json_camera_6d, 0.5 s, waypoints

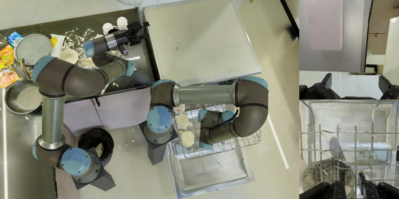R 428 208 1832, 0 36 93, -98 19 -8, 26. L -5 -340 1377, 93 -34 14, 0 37 93, 87. Camera 1489, 0 -36 -93
{"right": {"position": [0.428, 0.208, 1.832], "rotation": [0.208, 0.911, -0.356, -0.978, 0.194, -0.075], "gripper": 0.026}, "left": {"position": [-0.005, -0.340, 1.377], "rotation": [0.370, 0.863, -0.343, -0.005, 0.371, 0.929], "gripper": 0.087}}

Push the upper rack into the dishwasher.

{"right": {"position": [0.438, 0.216, 1.743], "rotation": [0.205, 0.958, -0.200, -0.978, 0.193, -0.077], "gripper": 0.019}, "left": {"position": [-0.005, -0.340, 1.377], "rotation": [0.369, 0.863, -0.345, -0.003, 0.372, 0.928], "gripper": 0.088}}
